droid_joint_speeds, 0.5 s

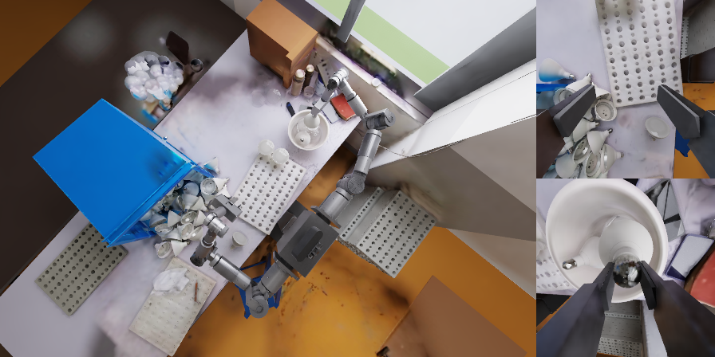R joints 3 19 19 -68 90 112 -2, 427 -678 230, -2 13 -99, 1 -99 -13, 22. L joints -9 88 -38 -82 -97 110 4, 430 97 354, 0 -33 -94, -100 -1 0, 62. Camera 288 -30 1511, 7 -8 -99, -76 -65 0

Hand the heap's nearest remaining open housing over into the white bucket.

[-0.08, -0.03, -0.03, -0.04, 0.02, -0.10, 0.00, 1.00, 0.00, 0.00, 0.00, -0.01, 0.01, 0.00, 0.01, 0.25]
